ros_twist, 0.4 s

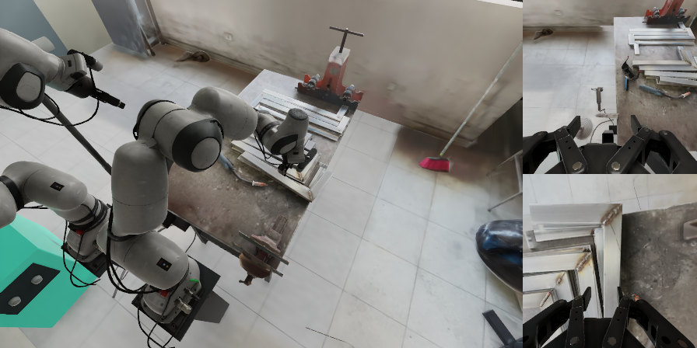R 602 -360 92, 2 3 -100, -99 16 -2, 51. L 351 266 411, 50 -1 -86, 0 -100 0, 89. Camera 1 -559 971, 49 28 -83, 49 -87 0

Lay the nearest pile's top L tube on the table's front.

right_twist: {linear: {x: -0.006, y: 0.004, z: 0.002}, angular: {x: -0.01, y: 0.01, z: -0.01}}
right_gripper: {position: 0.051}
left_twist: {linear: {x: 0.000, y: 0.000, z: 0.000}, angular: {x: 0.00, y: 0.00, z: 0.00}}
left_gripper: {position: 0.089}
